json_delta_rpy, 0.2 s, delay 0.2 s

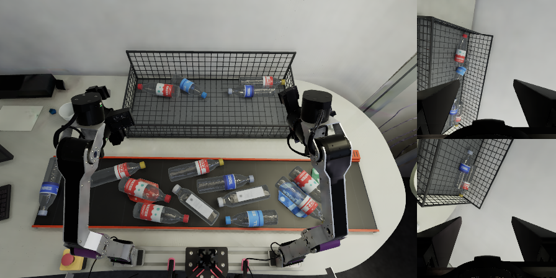R 401 -227 471, 83 5 -55, 48 43 77, 80. L 394 276 472, 85 10 -52, 50 19 85, 79. Camera 2 2 1048, 45 0 -90, 1 -100 1

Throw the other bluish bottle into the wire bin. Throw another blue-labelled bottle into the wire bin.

{"right": {"position": {"x": -6.4, "y": 7.1, "z": -16.4}, "rotation": {"roll": -5.2, "pitch": 2.4, "yaw": 5.3}}, "left": {"position": {"x": -5.3, "y": 18.0, "z": -16.9}, "rotation": {"roll": -2.0, "pitch": 2.4, "yaw": 3.3}, "grip": 0.90}}
